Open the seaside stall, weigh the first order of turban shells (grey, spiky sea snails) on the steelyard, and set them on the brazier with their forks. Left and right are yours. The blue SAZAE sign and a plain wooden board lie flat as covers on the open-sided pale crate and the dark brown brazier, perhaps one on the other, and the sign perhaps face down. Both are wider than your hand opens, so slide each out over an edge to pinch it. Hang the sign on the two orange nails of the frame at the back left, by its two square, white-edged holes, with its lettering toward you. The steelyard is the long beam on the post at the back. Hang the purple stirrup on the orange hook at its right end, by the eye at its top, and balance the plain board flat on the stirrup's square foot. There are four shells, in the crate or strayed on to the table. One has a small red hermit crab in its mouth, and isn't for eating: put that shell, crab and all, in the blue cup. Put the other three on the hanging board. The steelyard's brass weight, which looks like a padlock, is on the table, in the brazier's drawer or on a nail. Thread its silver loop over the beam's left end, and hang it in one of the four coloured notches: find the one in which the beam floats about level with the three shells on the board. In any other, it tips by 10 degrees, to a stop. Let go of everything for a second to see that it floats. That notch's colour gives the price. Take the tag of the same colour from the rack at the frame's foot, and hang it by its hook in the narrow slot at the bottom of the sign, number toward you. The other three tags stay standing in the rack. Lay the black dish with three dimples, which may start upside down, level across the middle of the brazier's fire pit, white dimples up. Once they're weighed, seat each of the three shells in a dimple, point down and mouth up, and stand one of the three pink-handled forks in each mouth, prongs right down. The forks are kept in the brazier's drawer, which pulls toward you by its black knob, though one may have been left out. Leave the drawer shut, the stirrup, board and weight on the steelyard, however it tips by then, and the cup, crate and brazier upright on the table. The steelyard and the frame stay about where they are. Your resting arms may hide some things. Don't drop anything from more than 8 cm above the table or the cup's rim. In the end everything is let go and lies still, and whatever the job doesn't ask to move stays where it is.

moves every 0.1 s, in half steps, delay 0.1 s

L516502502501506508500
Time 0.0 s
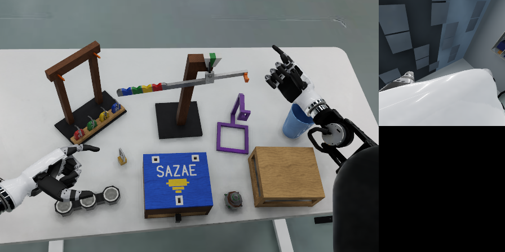C559 R575663403453426548503553585094e628656298 L474670321599486502501522598095e428623244

L534506504500510516500
L571508511504522533490
L601512514504532547490
L625504519508538553489
L634504523509540558494
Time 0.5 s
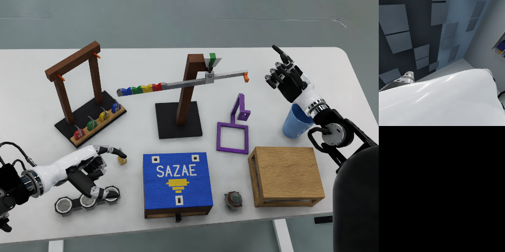C559 R575663403453426548503553585094e628656298 L492677322596520481513526596083e430624252

L640504523509542556491
L644504522510544554494
L642516522510542550487
L638526521508542547490
L625546515505538541484
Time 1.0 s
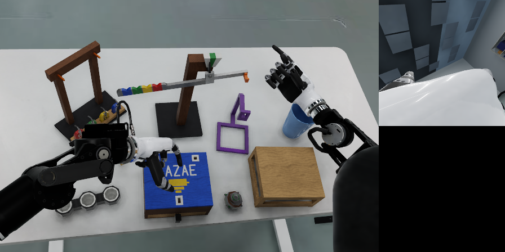C559 R575663403453426548503553585094e628656298 L521687326563563455529535589063e441632277

L615556516506534535488
L584546508503522525491e591484582
L560524507504516515500e566472556
L529502514505506507500
L513496506
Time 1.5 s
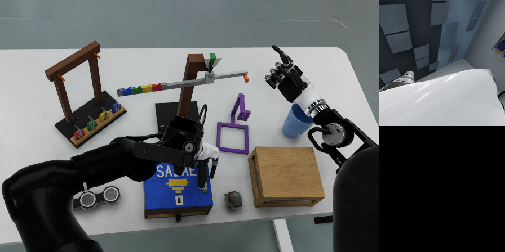C559 R575663403453426548503553585094e628656298 L537697328540575447536540584047e459633297

L504498502
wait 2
L502504500
L500508500
L500512498
L500516498e503472508
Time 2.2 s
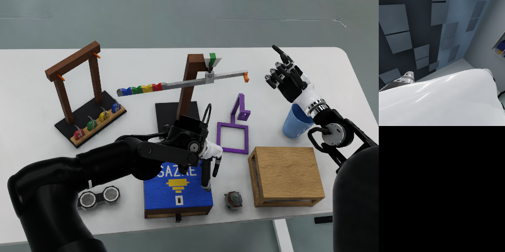C559 R575663403453426548503553585094e628656298 L538698328540576448536539585047e461632298

L500512498e503462512
L495494511
L491496509
L486502500
L486502498e494470501
